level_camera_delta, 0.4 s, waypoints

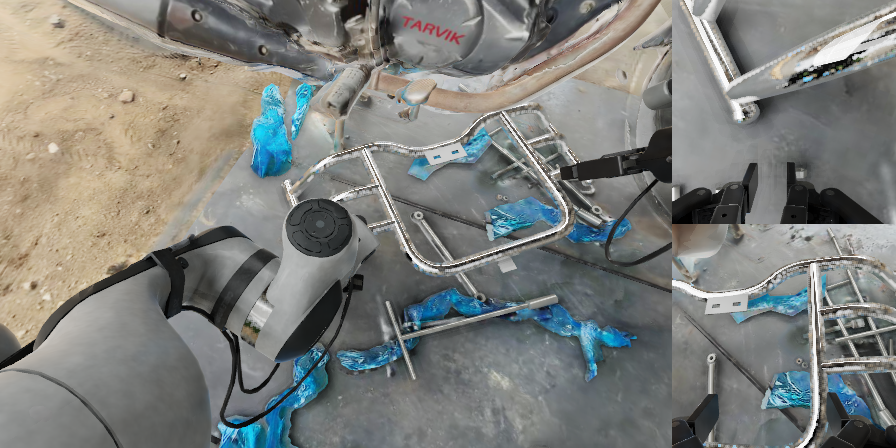R 408 477 357, -32 84 44, 93 18 33, 89. L -21 665 214, -1 99 14, 99 2 -10, 28. Camera 697, 0 88 47, 100 0 0

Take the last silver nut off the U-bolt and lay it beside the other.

R500500500500500500501 L460497479496500498501
